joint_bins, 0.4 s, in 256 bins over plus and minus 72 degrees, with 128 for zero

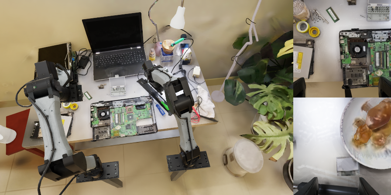R joints 17 126 94 -48 21 69, 454 -155 38, 27 -30 -92, -81 -59 -4, 42. L joints 12 77 98 -85 5 11, 273 273 315, 45 0 -89, 1 -100 0, 79. Camera -165 -22 972, 51 -3 -86, -11 -99 -2

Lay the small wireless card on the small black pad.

127 132 128 128 128 128 105 128 128 128 128 128 128 204
